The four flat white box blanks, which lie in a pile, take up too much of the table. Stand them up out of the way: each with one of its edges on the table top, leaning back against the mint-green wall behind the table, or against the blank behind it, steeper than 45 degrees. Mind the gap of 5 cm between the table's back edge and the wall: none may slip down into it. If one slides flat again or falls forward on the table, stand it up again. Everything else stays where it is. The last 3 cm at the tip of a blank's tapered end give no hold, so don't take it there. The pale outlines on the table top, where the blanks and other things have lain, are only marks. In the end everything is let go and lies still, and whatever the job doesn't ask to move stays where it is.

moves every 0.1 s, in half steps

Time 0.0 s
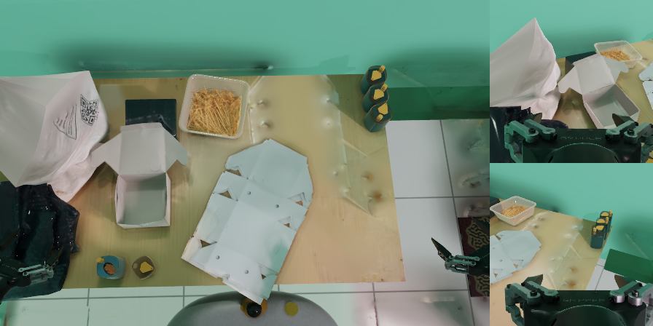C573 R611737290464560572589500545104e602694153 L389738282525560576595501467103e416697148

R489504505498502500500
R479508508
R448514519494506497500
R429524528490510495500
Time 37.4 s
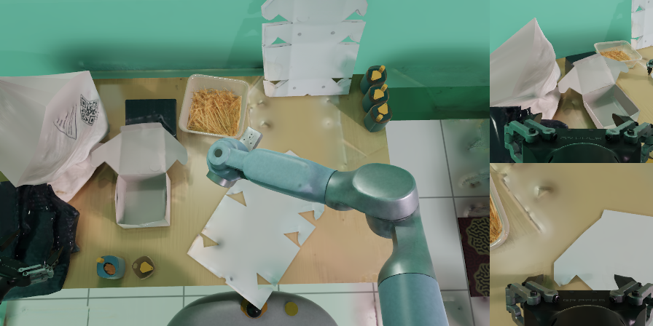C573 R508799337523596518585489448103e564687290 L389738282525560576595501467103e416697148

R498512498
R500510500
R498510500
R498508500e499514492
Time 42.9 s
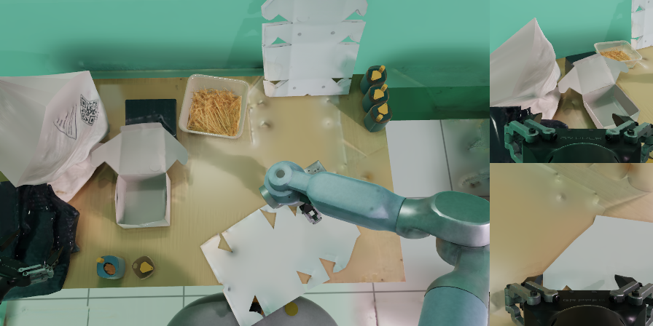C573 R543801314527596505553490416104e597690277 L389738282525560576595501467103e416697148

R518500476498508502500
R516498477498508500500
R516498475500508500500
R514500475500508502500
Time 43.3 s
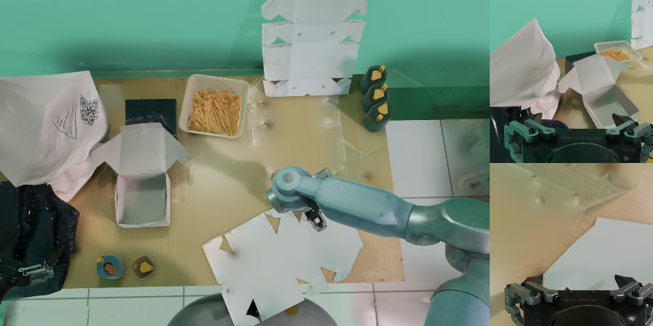C573 R547801308527596502547489412104e602691274 L389738282525560576595501467103e416697148

R516500475500508502500
R516498475500508500500
R514498475500506500500
R512500475500506502500e520508478
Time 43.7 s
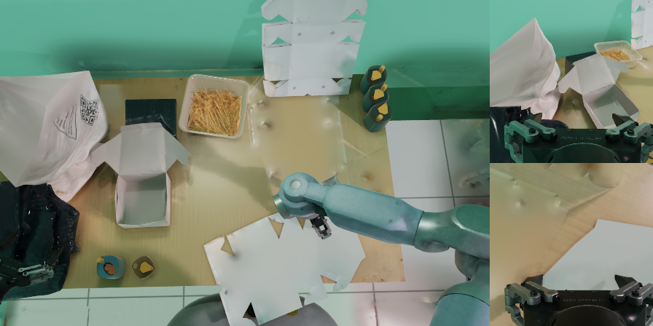C573 R551801303526596501542489410104e606691271 L389738282525560576595501467103e416697148

R514500475500508502500e521510474
R515498471500508500500
R515498471500508500500
R510498477
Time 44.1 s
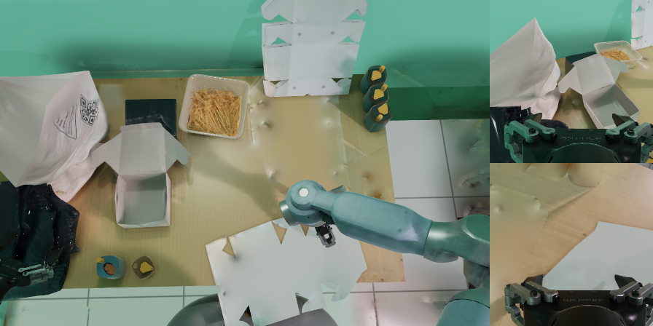C573 R554801298526597499537489408104e610692267 L389738282525560576595501467103e416697148

R508500483500504502500
R503500490
hold
hold
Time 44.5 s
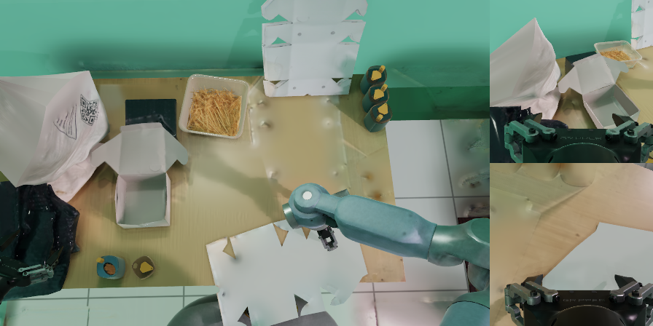C573 R555801296525597499536490407104e611692265 L389738282525560576595501467103e416697148

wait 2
R498480504502498502500
R497460506505496507500
R502446498515490515500
R507444487522484524500
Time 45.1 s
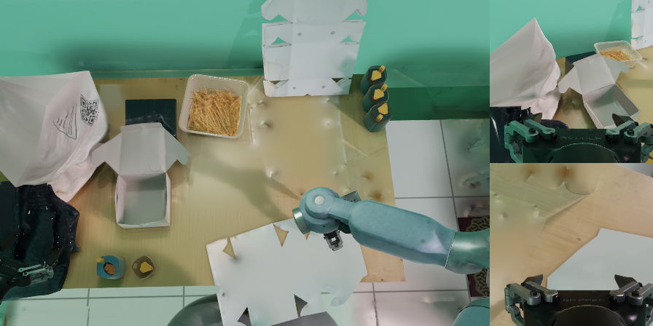C573 R555795297520598505539497408104e617688262 L389738282525560576595501467103e416697148

R514456459527478533488e607460369
R515464445531472539488e609440337
R521470428530472541482
R522468432532474541489
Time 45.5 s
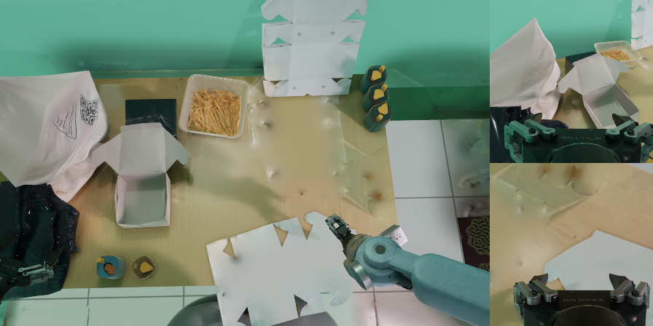C573 R559786289485593533552536423088e640671230 L389738282525560576595501467103e416697148

R527474428531474539485
R531480427531474539490
R537490423531474537485
R548500420529474535490
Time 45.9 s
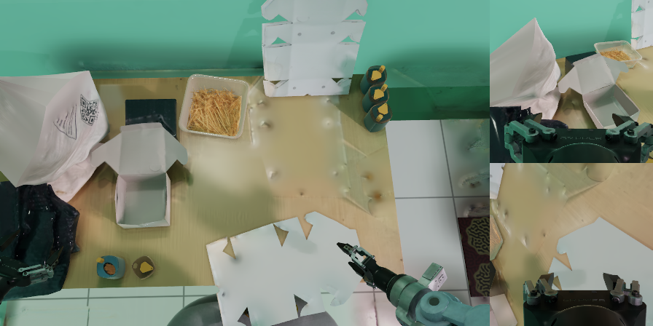C573 R562779276450572548549570448072e645651217 L389738282525560576595501467103e416697148

R554512411529474535485
R559518405531474535490
R560530399529474535486
R557534401531474535490
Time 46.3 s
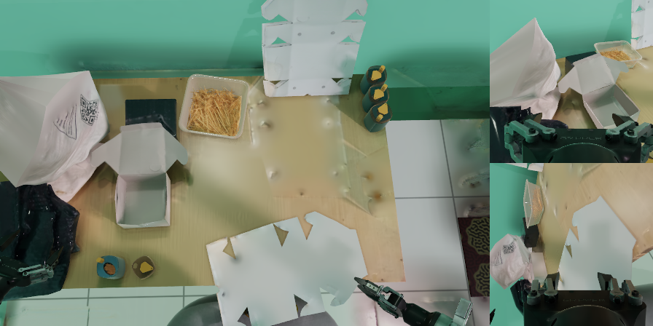C573 R569778260425543550534590473058e645657217 L389738282525560576595501467103e416697148

R550544420527478529488
R540554437524480524492e460632476
R521570468518484518495e448632471
R515592491513492507500
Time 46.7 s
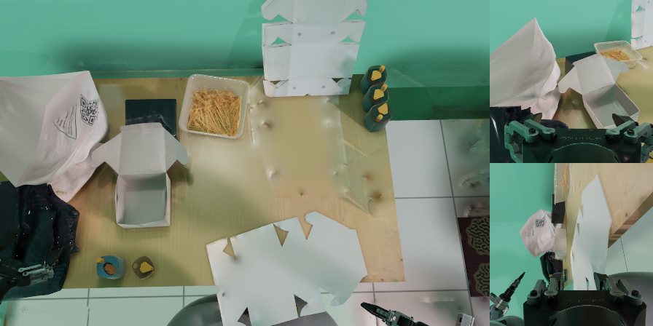C573 R574788247411515543514599496046e636686213 L389738282525560576595501467103e416697148

R506574505510496503500
R503556506506496503500
R511528507e470536435
R515512511502506500500e487514467
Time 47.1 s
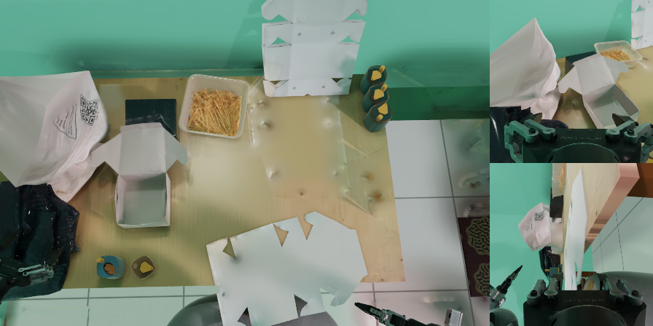C573 R572797246409512540513599499046e627700204 L389738282525560576595501467103e416697148

R511504507e498502498
R504502502
hold
Re503498512
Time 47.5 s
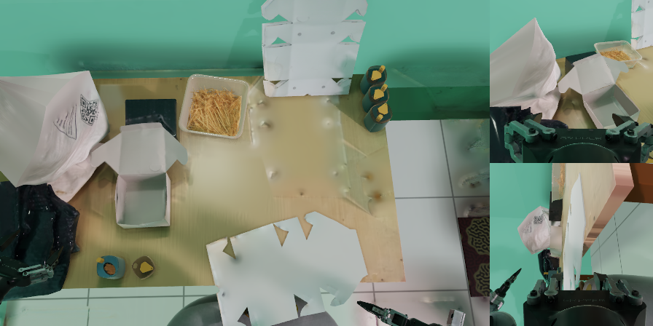C573 R574797247410513542513599499046e627700202 L389738282525560576595501467103e416697148

Re505498514
Re505498514
Re505498514
Re505496514
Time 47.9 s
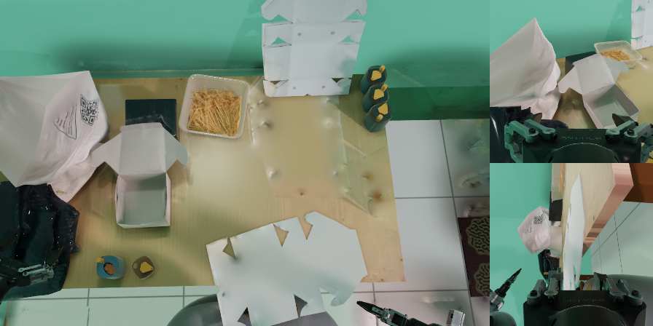C573 R574797247410513542513599499046e626700202 L389738282525560576595501467103e416697148

Re505496514
Re505496514
Re505496514
R486502505500500500500
R471504511
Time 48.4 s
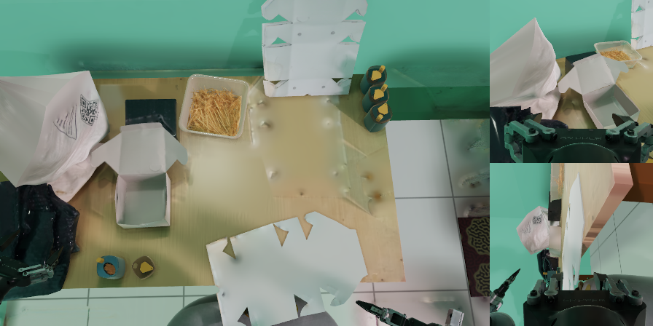C573 R574798248410513542514599499046e626700202 L389738282525560576595501467103e416697148

R452504518
R442504523
R441500525
R447498525
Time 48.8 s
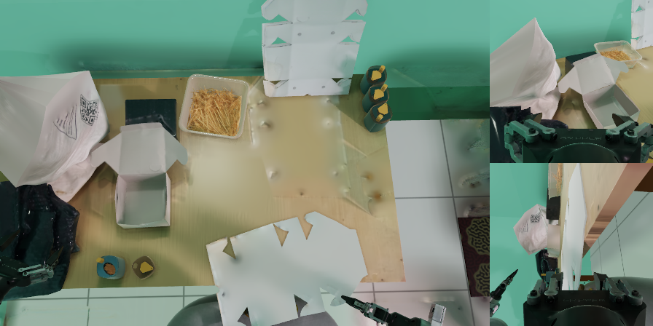C573 R564800251410513542514599498046e626701202 L389738282525560576595501467103e416697148

R470488517502502500478e501496488
R489476509502502500478e509484485
R494470501500500500468
R489466505500500500479
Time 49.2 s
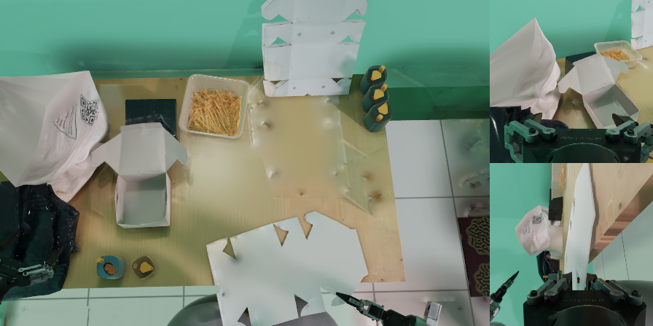C573 R559795253411513543514599498014e628697199 L389738282525560576595501467103e416697148

R487454505500500502481
R490446503500500502492
R496452504500498496500
R498460504501498492500
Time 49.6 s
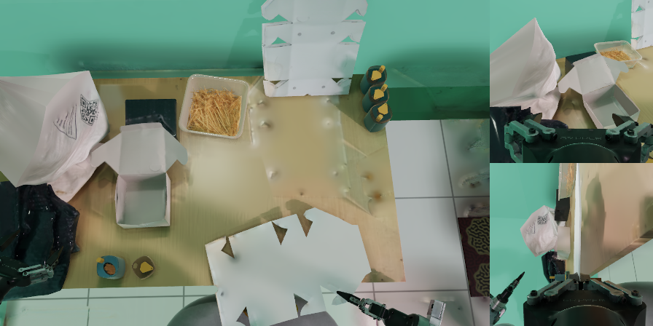C573 R558786254411514543515599498002e634687199 L389738282525560576595501467103e416697148

R501448510501498486500
R503434516499496484500e543404508
R506422525500494482499e544388522
R505416531502494480499
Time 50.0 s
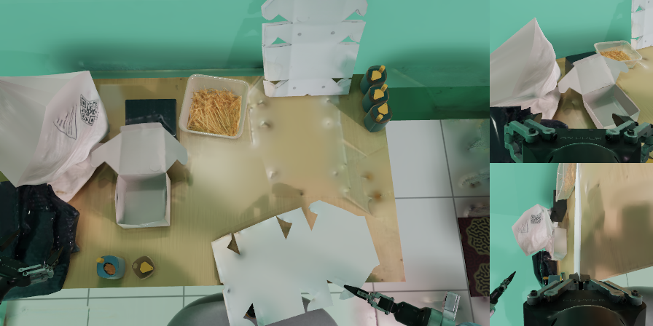C573 R561774258413527541529596499002e642670202 L389738282525560576595501467103e416697148

R496444518501496490499
R488476501
R493498493
hold
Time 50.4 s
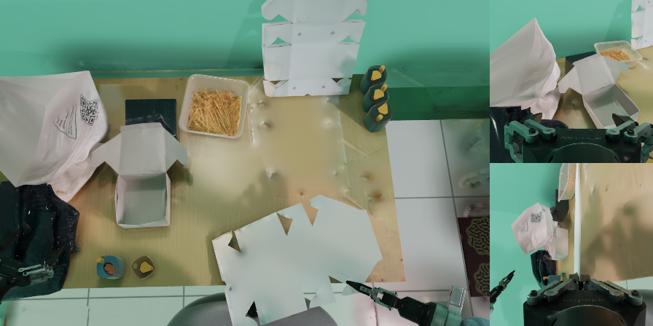C573 R560769260413529540531595499002e644661206 L389738282525560576595501467103e416697148

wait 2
R499486506500498496499
R503472512501496490499
R515446538503492484499
R521428558504490480499
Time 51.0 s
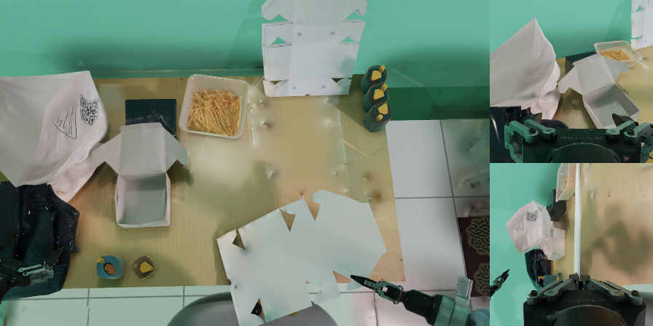C573 R563762265415537537540592500002e646651212 L389738282525560576595501467103e416697148

R534428588508484479499
R539434602510478481499
R549440617514478481499
R557446624514478481499
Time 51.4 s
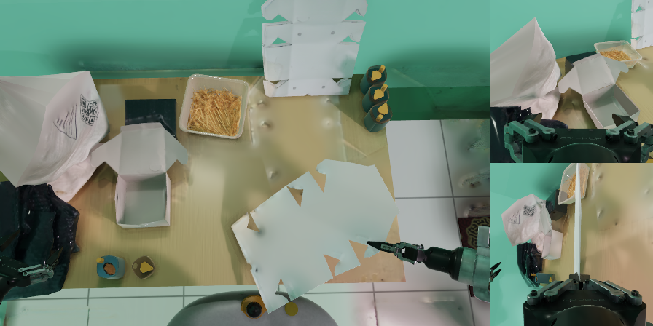C573 R571750284415546525550585512002e645639218 L389738282525560576595501467103e416697148

R556450628516478481499
R554446636520480484499
R547442639520480484499
R541436646522478484499e493564558
